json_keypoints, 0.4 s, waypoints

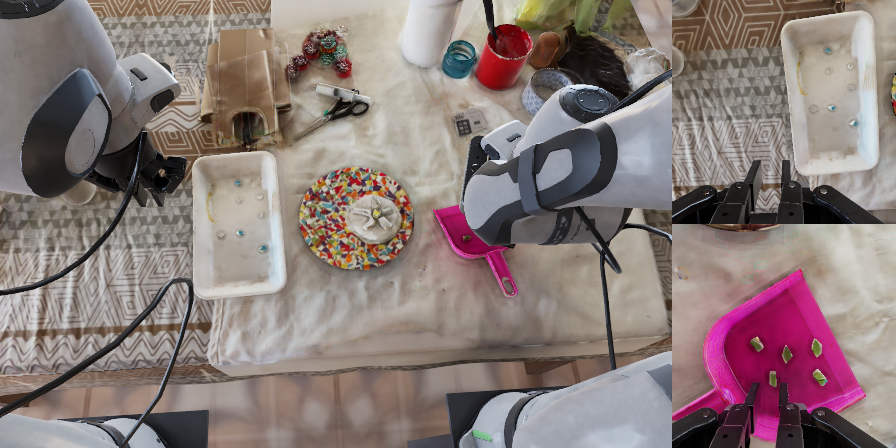R 340 -316 41, 0 1 -100, 95 -30 0, 19. L 346 221 206, 0 1 -100, -6 -100 0, 21. Camera -3 -2 863, 41 -5 -91, -6 -100 2
{"right": {"points": [339.4, -317.0, 160.7, 321.2, -310.3, 40.7, 358.5, -322.0, 40.7]}, "left": {"points": [345.9, 220.7, 325.9, 344.5, 201.0, 205.8, 346.7, 241.7, 206.0]}}

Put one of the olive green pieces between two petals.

{"right": {"points": [341.1, -316.6, 144.3, 322.3, -311.3, 24.3, 359.8, -322.5, 24.3]}, "left": {"points": [345.8, 220.6, 325.9, 344.4, 200.5, 205.8, 346.7, 241.9, 206.0]}}
